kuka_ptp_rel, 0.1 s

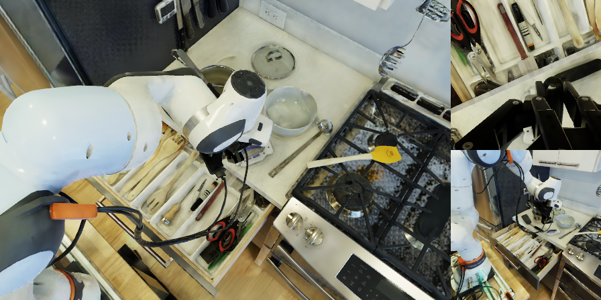R joints -39 12 33 -127 4 136 10, 538 -37 165, -1 16 -99, 34 93 15, 24. Camera 232 -321 979, 34 31 -89, 68 -74 0

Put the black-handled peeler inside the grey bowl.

PTP_REL {A1 0.77, A2 2.23, A3 -0.28, A4 3.41, A5 -0.44, A6 -1.60, A7 1.97}
GRIP(0.0)
